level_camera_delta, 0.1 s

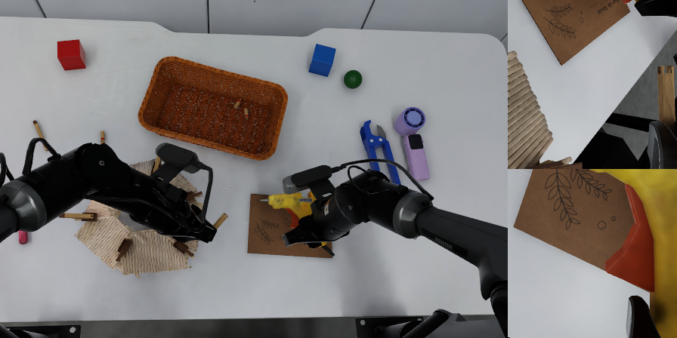R 170 773 196, -11 99 1, 92 9 38, 29. L -26 659 168, 63 76 -11, 64 -60 -48, 6. Camera 862, 7 92 38, 100 -7 0

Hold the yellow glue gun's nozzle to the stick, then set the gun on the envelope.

R477456493501485517471 L500500500500500500494
